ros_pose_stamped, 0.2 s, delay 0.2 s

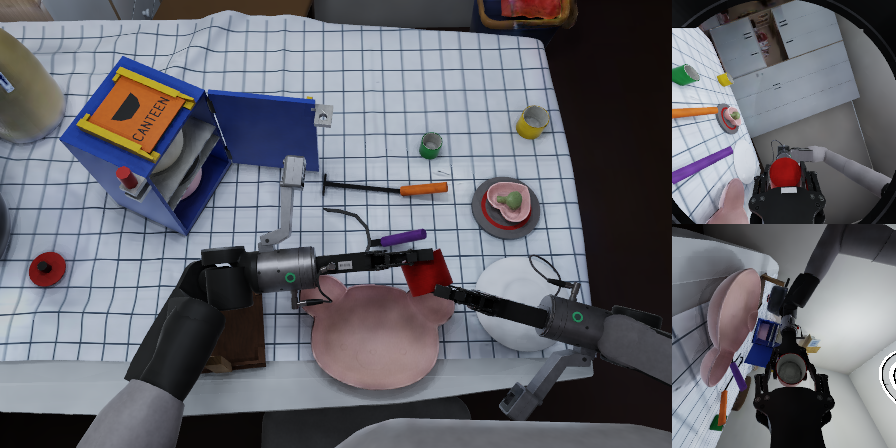R 304 -70 140, 28 96 5, -31 4 95, 69. L 347 -41 156, 7 -100 5, -31 3 95, 58. Camera 116 73 856, 37 -1 -93, -1 -100 0
right_pose: {position: {x: 0.3037, y: -0.0699, z: 0.1402}, orientation: {x: -0.009, y: 0.689, z: 0.694, w: 0.211}}
right_gripper: {position: 0.0693}
left_pose: {position: {x: 0.3473, y: -0.0411, z: 0.1558}, orientation: {x: 0.683, y: -0.085, z: 0.138, w: 0.712}}
left_gripper: {position: 0.0579}

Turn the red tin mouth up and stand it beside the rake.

right_pose: {position: {x: 0.3060, y: -0.0604, z: 0.1421}, orientation: {x: -0.011, y: 0.685, z: 0.696, w: 0.213}}
right_gripper: {position: 0.0632}
left_pose: {position: {x: 0.3472, y: -0.0411, z: 0.1558}, orientation: {x: 0.683, y: -0.085, z: 0.139, w: 0.712}}
left_gripper: {position: 0.0515}
